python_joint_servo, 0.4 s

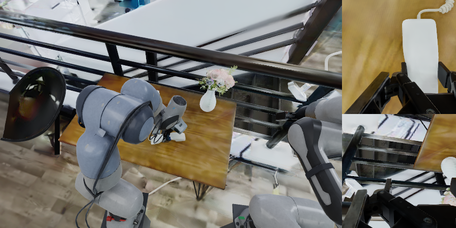R joints -1 -64 -8 -160 -4 125 -5, 345 -355 399, 47 2 -88, -1 100 1, 88. L joints -19 12 -3 -144 21 146 36, 393 180 34, -8 24 -97, 97 24 -1, 48. Camera -140 74 1064, 56 6 -82, 12 -99 0
right.servo_j([-0.017, -1.112, -0.137, -2.789, -0.066, 2.178, -0.096])
right.gripper.move(0.088)
left.servo_j([-0.325, 0.217, -0.056, -2.522, 0.365, 2.545, 0.621])
left.gripper.move(0.048)

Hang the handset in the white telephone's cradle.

left.servo_j([-0.325, 0.209, -0.057, -2.524, 0.359, 2.540, 0.617])
left.gripper.move(0.009)
